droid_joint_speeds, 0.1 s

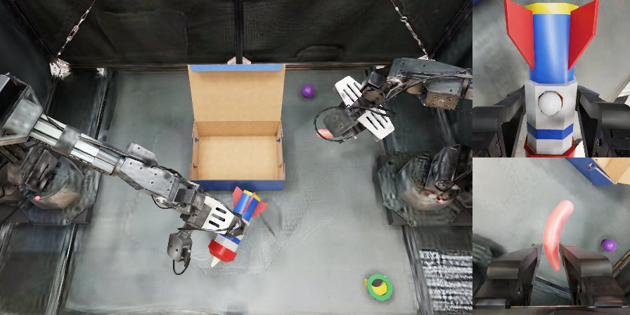R joints -26 -28 43 -2 63 -60, 113 -258 160, 11 15 -98, 81 56 18, 19. L joints -14 11 27 2 18 103, -115 3 85, -14 -53 -83, -46 -71 53, 47. Camera -295 -15 828, 43 2 -90, 1 -100 -2

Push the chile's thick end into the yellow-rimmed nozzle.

[0.80, 0.09, -0.06, -0.48, 0.07, 0.82, 0.96, 0.00, 0.01, -0.10, -0.09, 0.29, 0.49, 0.45]
